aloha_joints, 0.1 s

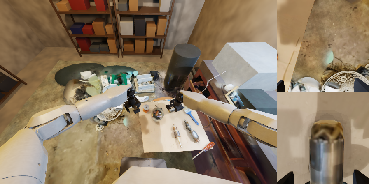R joints -52 -41 90 67 15 -6 57, 580 -263 59, -1 0 -100, 90 43 -1, 62. L joints 47 39 -76 -87 -22 -16 77, 501 114 163, -21 -12 -97, -49 87 0, 74. Torso joints -205. Base. Camera 158 61 907, 57 2 -82, 4 -100 0
[0.824, 0.683, -1.330, -1.512, -0.386, -0.277, 1.347, 0.82, -0.916, -0.708, 1.573, 1.174, 0.269, -0.107, 0.994, 0.69, -0.205, 0.000, 0.000, 0.000]

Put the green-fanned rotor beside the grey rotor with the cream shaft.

[0.824, 0.683, -1.330, -1.512, -0.386, -0.277, 1.347, 0.84, -0.914, -0.701, 1.573, 1.162, 0.271, -0.105, 0.990, 0.71, -0.205, 0.000, 0.000, 0.000]
